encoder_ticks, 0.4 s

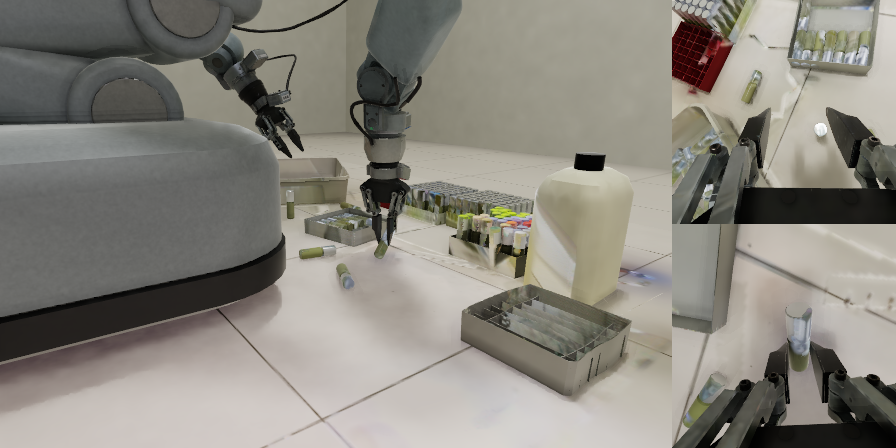R joints -32 48 -57 94 89 -40 42, 275 -148 35, 7 4 -100, 48 -88 -1, 19. L joints 100 -38 -22 -114 3 16 28, 274 204 172, 41 -45 -80, -88 -42 -21, 50. Camera -275 -802 310, 53 80 -28, 83 -55 0
1683,2596,1400,3115,3065,1598,2521,19,3186,1613,1799,749,2083,2226,2363,50

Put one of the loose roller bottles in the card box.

1733,2614,1325,3079,3091,1637,2503,6,3080,1660,1876,797,2135,2182,2463,50
